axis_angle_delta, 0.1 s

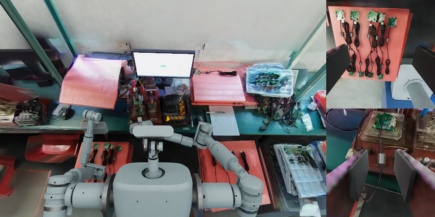R 573 137 150, 70 18 -69, 25 -97 0, 34. L 446 415 150, -1 2 -100, 1 -100 -2, 88. Camera -121 -42 1389, 55 0 -84, 0 -100 0

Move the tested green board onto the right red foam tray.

right position: 0.3 0.0 -1.8; rotation: -0.24 0.97 0.11 1.5; gripper: 3.4
left position: 0.0 0.0 0.0; rotation: 0.82 -0.47 -0.31 0.1; gripper: 8.8
